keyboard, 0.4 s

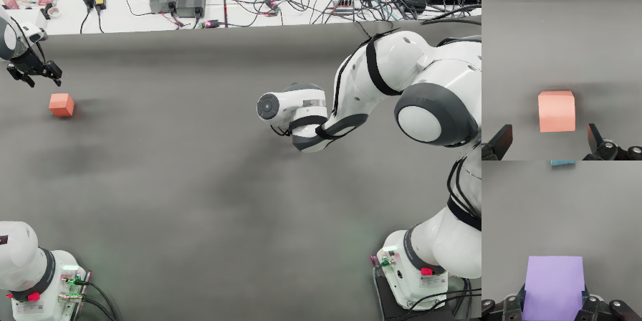R 218 996 651, 44 81 39, 67 -1 -74, 55. L -673 900 742, 0 100 3, 100 0 6, 84. Camera 1033, 0 89 45, 100 0 0

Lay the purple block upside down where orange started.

R> a1 f1 s1 k1 j1 x41 L> r11
